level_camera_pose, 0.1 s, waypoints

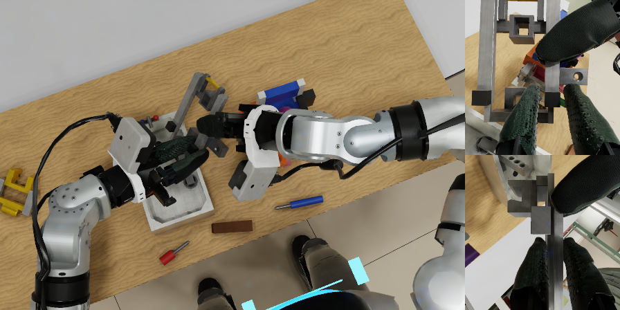R -32 748 244, -73 62 28, -68 -70 -21, 12. L -53 767 214, 80 31 52, 60 -36 -72, 20. Camera 951, 0 97 26, 100 0 0
R492687311427562528432430479012 L487692303580531552560464428020

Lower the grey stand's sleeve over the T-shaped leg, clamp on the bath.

R492687311427562527432429480000 L487692303580531552560465428000
